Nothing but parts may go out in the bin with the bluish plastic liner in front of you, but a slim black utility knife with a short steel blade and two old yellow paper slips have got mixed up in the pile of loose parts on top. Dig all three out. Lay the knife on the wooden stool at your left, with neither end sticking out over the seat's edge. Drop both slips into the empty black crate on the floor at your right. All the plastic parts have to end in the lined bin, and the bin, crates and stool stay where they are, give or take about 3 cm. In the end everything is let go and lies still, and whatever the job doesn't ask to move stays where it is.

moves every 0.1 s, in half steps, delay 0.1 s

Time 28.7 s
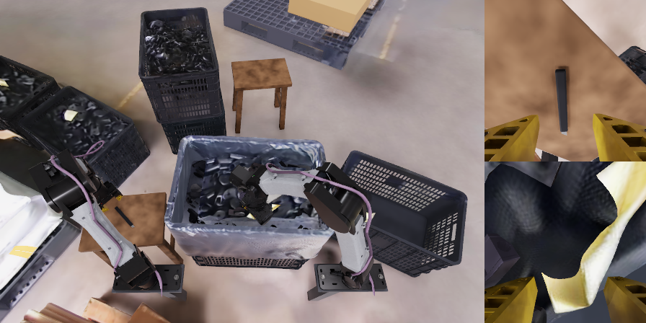C558 R516733343494600496569501428054 L377749357510600501569493572045

L492444501
R501504502 L492446501
L490446502
L491452504
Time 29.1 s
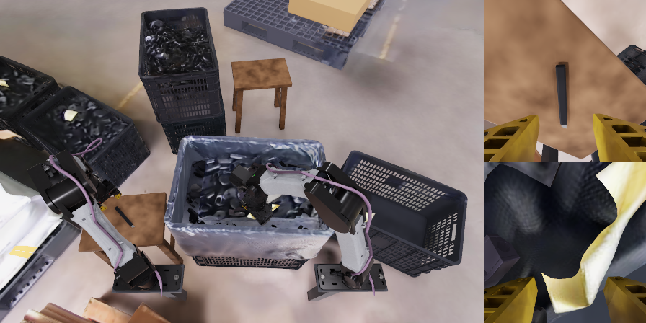C558 R516733343493600496569501428054 L377746357510600501569493572045

L491458504
L492464501
L492466501
L492466501
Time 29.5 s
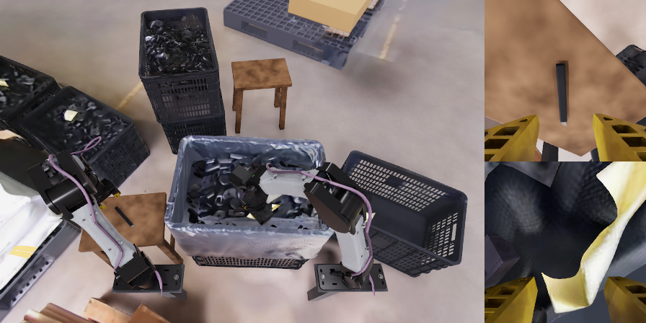C558 R516733343493600496569501428054 L377744357510600501569493572045

L493470503
L494480500
L497494499
hold
